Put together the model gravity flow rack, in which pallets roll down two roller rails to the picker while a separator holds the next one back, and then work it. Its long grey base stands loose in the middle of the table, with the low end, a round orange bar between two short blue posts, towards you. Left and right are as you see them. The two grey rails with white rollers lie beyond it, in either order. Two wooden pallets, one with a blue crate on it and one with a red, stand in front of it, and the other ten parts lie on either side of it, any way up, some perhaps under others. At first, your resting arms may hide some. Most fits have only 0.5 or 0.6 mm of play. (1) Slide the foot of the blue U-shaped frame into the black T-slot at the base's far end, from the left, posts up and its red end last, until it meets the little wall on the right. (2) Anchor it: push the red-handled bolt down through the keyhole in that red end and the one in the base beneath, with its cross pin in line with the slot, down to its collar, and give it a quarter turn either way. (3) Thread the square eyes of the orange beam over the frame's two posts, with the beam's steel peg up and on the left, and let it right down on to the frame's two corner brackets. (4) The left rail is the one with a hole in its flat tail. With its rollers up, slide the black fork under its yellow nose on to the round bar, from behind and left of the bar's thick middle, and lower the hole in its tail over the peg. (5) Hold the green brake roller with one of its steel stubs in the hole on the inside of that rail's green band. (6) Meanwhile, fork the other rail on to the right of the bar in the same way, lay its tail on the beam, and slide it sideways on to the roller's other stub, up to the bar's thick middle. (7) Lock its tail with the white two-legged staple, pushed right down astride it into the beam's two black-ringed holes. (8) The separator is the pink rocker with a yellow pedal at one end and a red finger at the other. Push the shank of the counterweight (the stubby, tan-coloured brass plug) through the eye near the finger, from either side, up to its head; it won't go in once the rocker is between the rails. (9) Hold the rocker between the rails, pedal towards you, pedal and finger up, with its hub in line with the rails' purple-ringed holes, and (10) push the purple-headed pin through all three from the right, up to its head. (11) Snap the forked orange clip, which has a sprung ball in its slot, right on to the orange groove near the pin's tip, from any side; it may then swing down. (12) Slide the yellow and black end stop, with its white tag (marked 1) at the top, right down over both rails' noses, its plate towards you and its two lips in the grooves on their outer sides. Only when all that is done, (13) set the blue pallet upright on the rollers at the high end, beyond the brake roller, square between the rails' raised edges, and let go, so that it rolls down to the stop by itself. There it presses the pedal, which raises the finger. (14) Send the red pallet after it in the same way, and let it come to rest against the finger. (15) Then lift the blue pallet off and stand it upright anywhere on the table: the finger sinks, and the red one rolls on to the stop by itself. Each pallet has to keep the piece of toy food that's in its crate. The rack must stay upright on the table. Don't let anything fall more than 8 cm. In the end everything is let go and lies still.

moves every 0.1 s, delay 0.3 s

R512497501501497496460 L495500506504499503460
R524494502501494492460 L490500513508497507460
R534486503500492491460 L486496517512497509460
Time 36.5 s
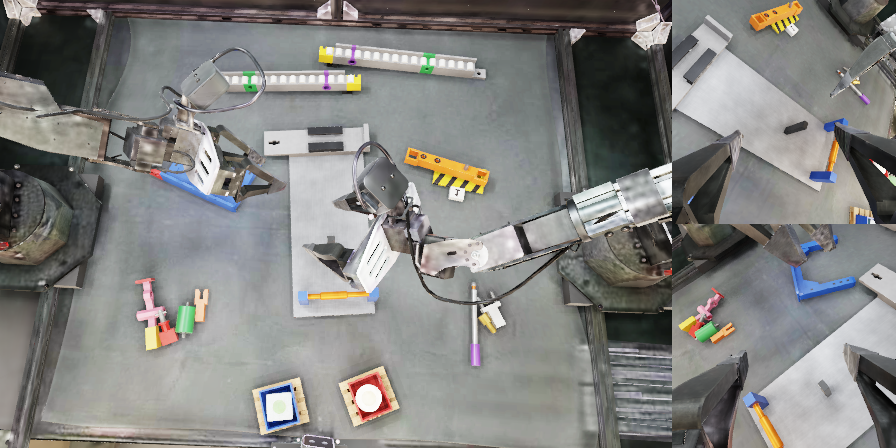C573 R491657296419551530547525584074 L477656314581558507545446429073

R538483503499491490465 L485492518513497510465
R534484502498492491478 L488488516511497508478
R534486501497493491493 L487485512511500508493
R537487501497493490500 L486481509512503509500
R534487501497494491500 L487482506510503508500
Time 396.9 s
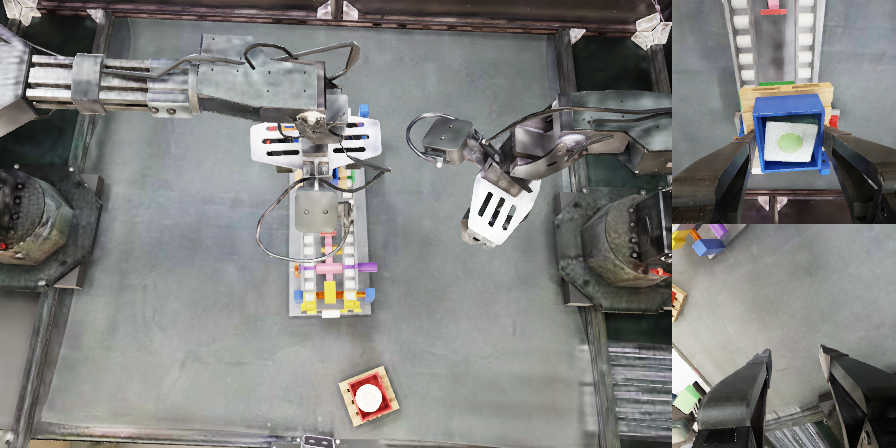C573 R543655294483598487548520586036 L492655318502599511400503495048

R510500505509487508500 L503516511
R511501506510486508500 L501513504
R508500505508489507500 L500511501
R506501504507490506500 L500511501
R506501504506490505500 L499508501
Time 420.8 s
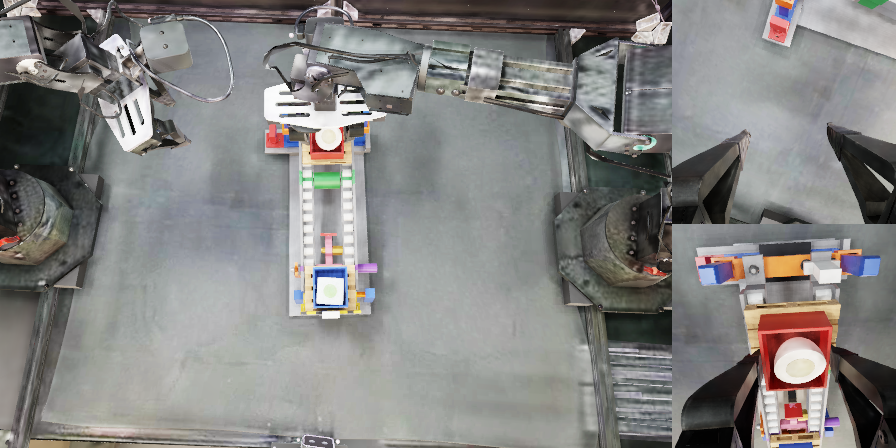C573 R494660329500599511600500503048 L443653331539591516539499408061

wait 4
R500503501
R499506501
R499505501
R501504501
R501503501
R502503501
R502503501
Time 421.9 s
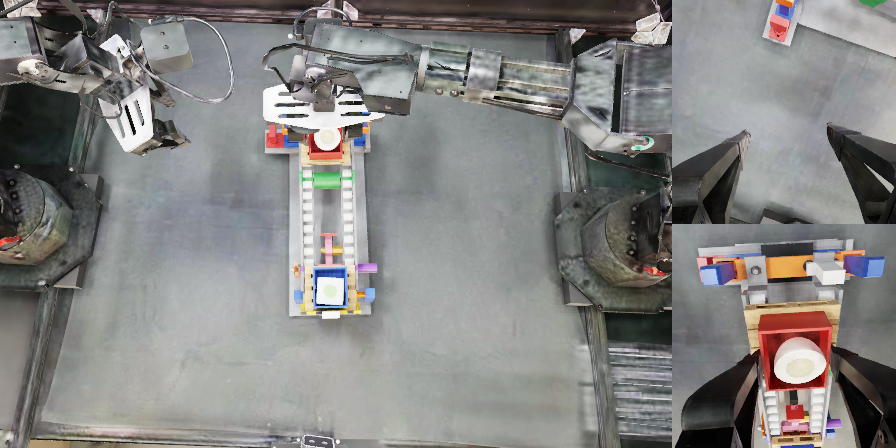C573 R493661330499599511600501503048 L443654331538591516539499408061

R502503501
R502503501
R502503501
R502502500
R502502500
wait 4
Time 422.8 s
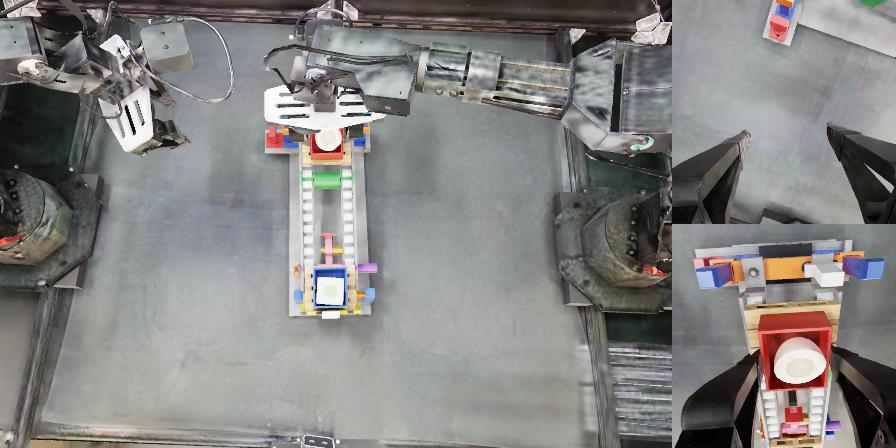C573 R494662330500599511600500503048 L443654331538591516539499408061

R500501500
R500503501
R500505502
R500505502
R500506501
R500507501
R500506501
R501504501
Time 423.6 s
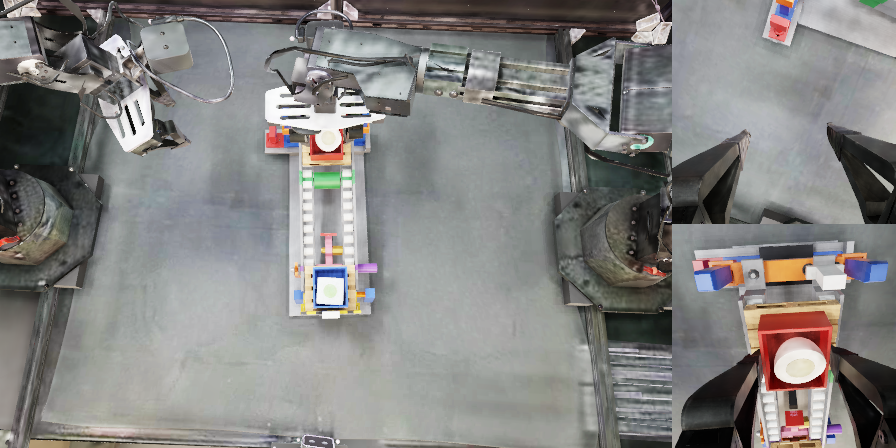C573 R494663330499599511600501503048 L443654331538591516539499408061

R501502500
R501502500
R501502500
R501502500
R501502500
R501502500
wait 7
R500500500500500500515
R500500500500500500516
R500499500500500500513
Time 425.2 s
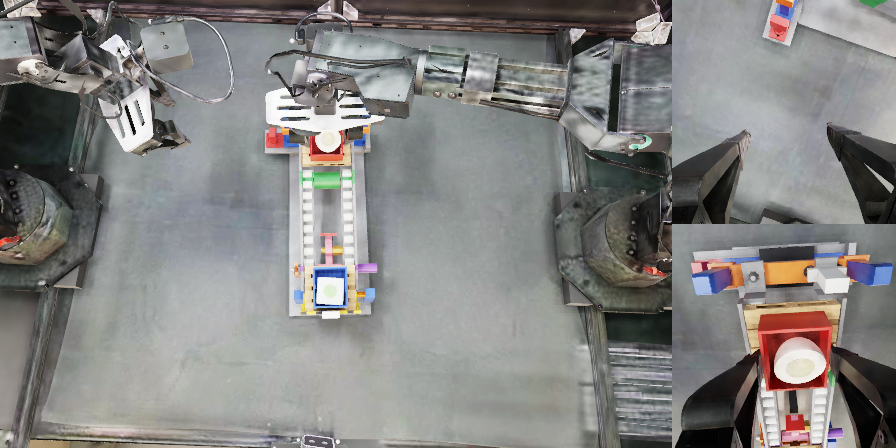C573 R494664331499599511600501503048 L443654331538591516539499408061

R499498501
R499498500
R499498500
R499498500
R499498500
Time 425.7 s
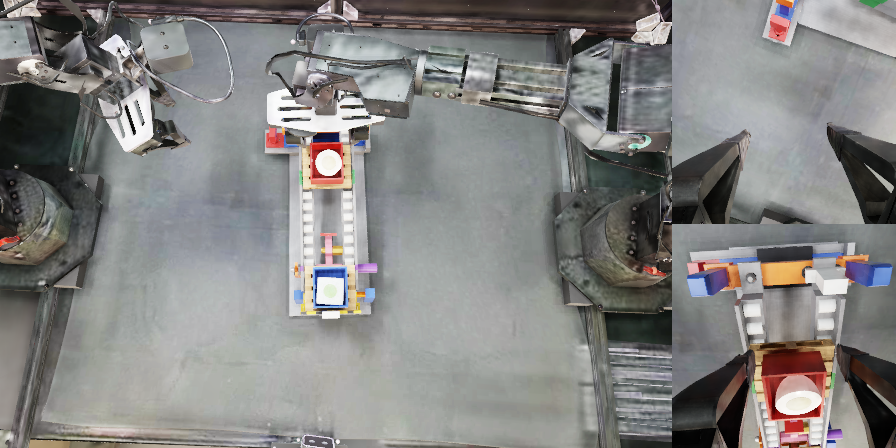C573 R494665331500599511600500503062 L443654331538591516539499408061

R499491499
R499484498
R498476497
R497470496
R497467496
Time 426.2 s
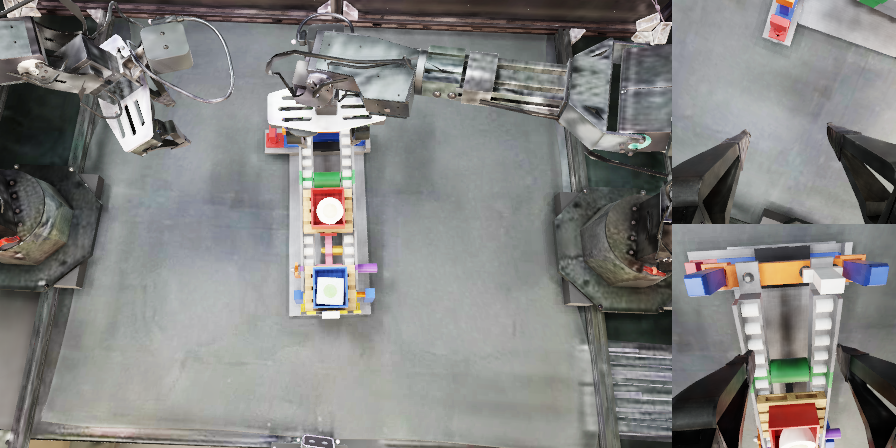C573 R495664331501599511600499503062 L443654331538591516539499408061

R497465495501499503500
R497473494501499503500
R497481495501499503500
R496485495501499504500
R497487496501499504500
